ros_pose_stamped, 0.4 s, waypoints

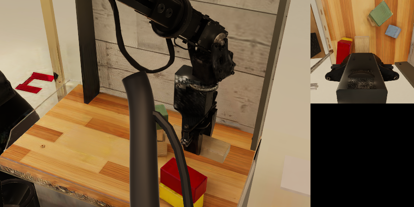R 262 -132 87, 0 0 -100, 99 -13 0, 28. Camera -144 -227 453, 75 30 -59, 37 -93 0
pose: {position: {x: 0.2618, y: -0.1317, z: 0.0875}, orientation: {x: -0.752, y: -0.659, z: -0.001, w: 0.001}}
gripper: {position: 0.0278}

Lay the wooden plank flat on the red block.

pose: {position: {x: 0.2151, y: -0.1260, z: 0.0819}, orientation: {x: -0.811, y: -0.586, z: -0.001, w: 0.003}}
gripper: {position: 0.0168}
